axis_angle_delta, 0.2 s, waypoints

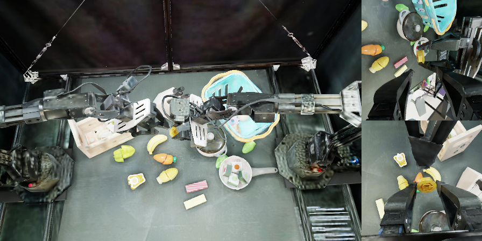R 56 -6 219, 0 69 -72, 100 0 0, 30. L 51 32 261, 1 -70 -71, 1 -71 70, 37. Camera -252 -10 973, 42 -2 -91, -5 -100 0

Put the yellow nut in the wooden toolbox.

right position: 0.0 -0.1 0.0; rotation: 0.79 0.30 0.53 0.4; gripper: 1.9
left position: -0.1 -1.0 -2.0; rotation: -0.64 0.56 0.53 0.5; gripper: 3.6
